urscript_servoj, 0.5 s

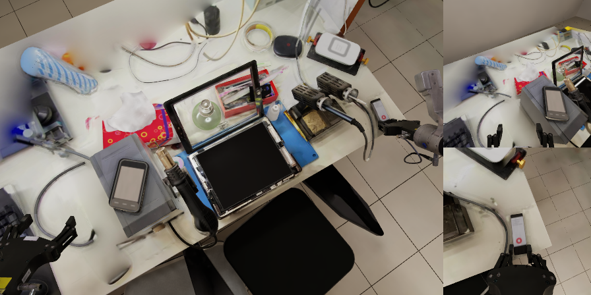R joints 56 78 -84 -40 77 28 29, 407 -736 30, 49 -14 -86, -18 -98 6, 28. L joints -107 50 104 -134 -135 14 62, 405 72 242, 66 -26 -71, -36 -93 0, 68. Camera 325 -200 756, 22 -11 -97, -32 -95 3
servoj([0.9737, 1.3652, -1.4713, -0.7066, 1.3477, 0.4915, 0.5069]) # right
rq_move(152) # right
servoj([-1.8607, 0.8660, 1.8186, -2.3352, -2.3645, 0.2426, 1.0794]) # left
rq_move(3) # left

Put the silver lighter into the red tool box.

servoj([1.2758, 1.3590, -1.4371, -0.7617, 0.8923, 0.6273, 0.7470]) # right
rq_move(212) # right
rq_move(0) # left
